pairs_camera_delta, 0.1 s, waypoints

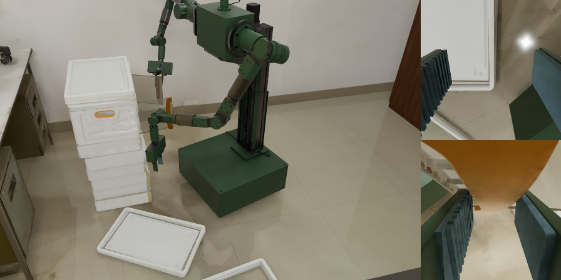R -333 -352 2384, -10 99 8, -99 -11 9, 28. L -282 138 1992, 1 83 56, 29 -54 79, 55. Base. Head -9 49. Camera 1666, 0 -83 -56

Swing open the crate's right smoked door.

R: position x=+2 y=-21 z=+33 rotation rx=+0.6 ry=-10.4 rz=-7.4 grip=-7 | L: position x=+0 y=+0 z=+0 rotation rx=-0.1 ry=+0.2 rz=-0.1 grip=-1 | base forward=+0 left=+0 turn_left=+0.0 | head pan=+0.2 tilt=-0.8
